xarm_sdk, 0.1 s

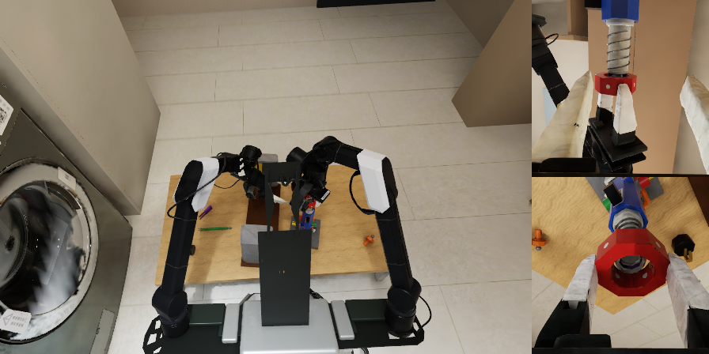R 308 -99 552, -1 3 -100, 66 75 2, 50. L 354 -11 527, -22 -84 -50, 97 -24 -4, 69. Camera -189 39 1439, 56 1 -83, -3 -100 -3
right.set_servo_cartesian([307.8, -98.8, 552.1, 179.1, -1.4, 138.7])
right.set_gripper_position(420)
left.set_servo_cartesian([354.3, -11.1, 526.8, -175.7, 59.7, 80.0])
left.set_gripper_position(580)

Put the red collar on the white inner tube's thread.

right.set_servo_cartesian([309.9, -100.0, 548.5, 179.1, -1.0, 138.5])
right.set_gripper_position(75)
left.set_servo_cartesian([354.3, -11.1, 526.9, -175.7, 59.7, 79.9])
left.set_gripper_position(585)
